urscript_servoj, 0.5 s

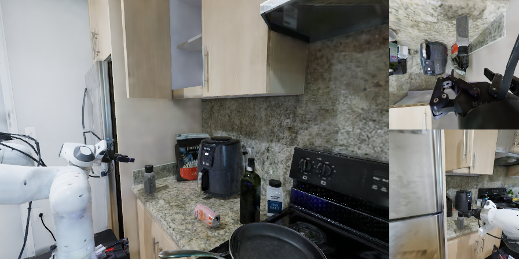R joints -4 -72 82 -168 9 175 69, 324 339 239, 94 6 -33, -7 100 -2, 87. Camera -46 -740 552, 61 78 -13, 79 -62 -2
servoj([-0.0655, -1.2512, 1.4318, -2.9257, 0.1501, 3.0474, 1.1956])
rq_move(0)

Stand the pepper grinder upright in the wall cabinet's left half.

servoj([-0.2054, -1.2378, 1.6513, -2.9365, 0.1903, 3.2182, 1.3330])
